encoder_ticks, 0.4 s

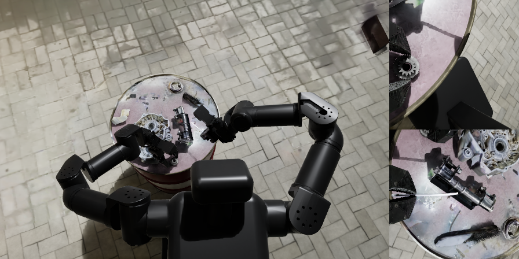R joints -97 -31 110 -114 -126 35 -46, 385 10 143, 28 26 -92, 72 -69 3, 4. L joints -38 62 -69 -107 0 4 -64, 285 164 12, -25 -43 -87, -87 49 1, 41. Camera -19 53 1298, 34 0 -94, -1 -100 -1
950,1693,3295,746,612,2449,1520,4,1616,2756,1262,832,2045,2091,1324,41

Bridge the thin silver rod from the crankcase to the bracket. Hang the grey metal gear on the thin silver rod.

873,1672,3258,757,737,2590,1761,0,1578,2731,1314,903,2224,2154,1223,0
